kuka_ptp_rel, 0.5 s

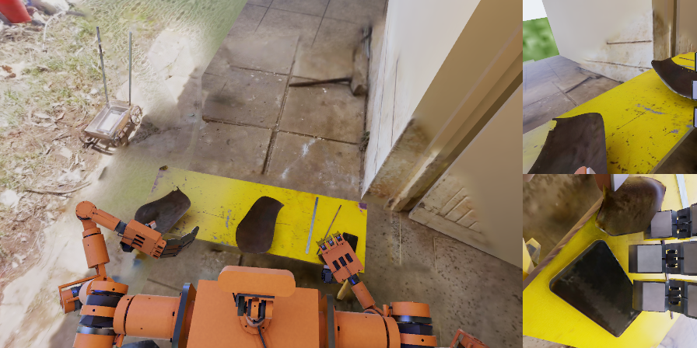R joints 100 -41 -148 -105 -106 33 124, 358 -286 20, 10 -13 -99, -93 34 -14, 33, tips -132 -51 133, -145 -104 130, -104 -115 122, -83 -141 109. L joints -96 -54 -118 86 -106 -135 -21, 401 426 170, 93 -1 -36, 12 -94 31, 121, tips -132 38 143, -217 178 106, -191 209 105, -161 233 93. Camera -133 -17 1412, 55 4 -83, 8 -100 1

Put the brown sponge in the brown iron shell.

R: PTP_REL {A1 -2.34, A2 -0.19, A3 4.23, A4 -1.59, A5 0.17, A6 -3.26, A7 -0.95}
R: GRIP(33.5)
R: SET_thumb({thumb_x 0.0, thumb_y -1.7, thumb_z -1.5})
R: SET_index({index_x -1.4, index_y -0.2, index_z -3.7})
R: SET_middle({middle_x -4.8, middle_y -4.8, middle_z 3.6})
R: SET_ring({ring_x -4.3, ring_y -4.7, ring_z 3.5})
